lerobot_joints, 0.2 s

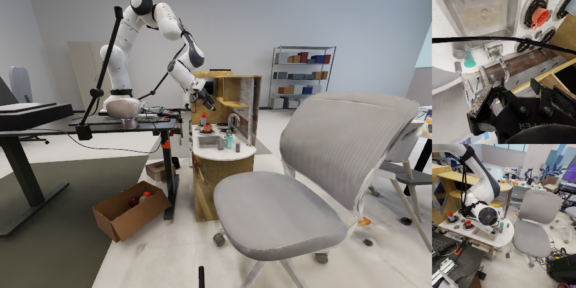R joints 5 33 -31 -124 106 129 -103, 597 -170 305, 65 37 -67, -6 89 44, 69. Camera 503 -1257 468, 9 93 -35, 100 -10 0
{"j1.pos": 4.9, "j2.pos": 33.5, "j3.pos": -31.1, "j4.pos": -123.7, "j5.pos": 105.9, "j6.pos": 129.3, "j7.pos": -103.1, "grip.pos": 78}

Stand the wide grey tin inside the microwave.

{"j1.pos": -3.3, "j2.pos": 49.8, "j3.pos": -29.8, "j4.pos": -113.6, "j5.pos": 117.6, "j6.pos": 122.9, "j7.pos": -124.6, "grip.pos": 78}
